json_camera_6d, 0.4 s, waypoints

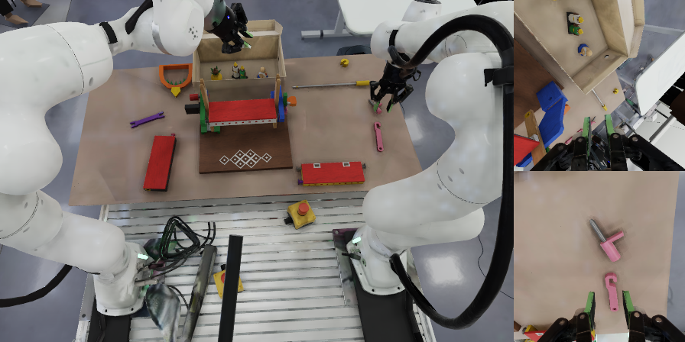R 434 -220 1058, -4 67 74, 99 10 -4, 41. L -30 -382 891, 48 2 87, 24 -97 -11, 20. Camera 939, -1 -43 -90
{"right": {"position": [0.434, -0.220, 1.058], "rotation": [0.101, -0.738, 0.667, 0.994, 0.103, -0.036], "gripper": 0.041}, "left": {"position": [-0.030, -0.382, 0.891], "rotation": [-0.843, -0.260, 0.471, 0.235, -0.965, -0.113], "gripper": 0.020}}

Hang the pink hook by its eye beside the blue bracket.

{"right": {"position": [0.435, -0.211, 1.057], "rotation": [0.044, -0.757, 0.651, 0.999, 0.038, -0.023], "gripper": 0.041}, "left": {"position": [-0.030, -0.382, 0.890], "rotation": [-0.842, -0.261, 0.472, 0.236, -0.965, -0.113], "gripper": 0.019}}
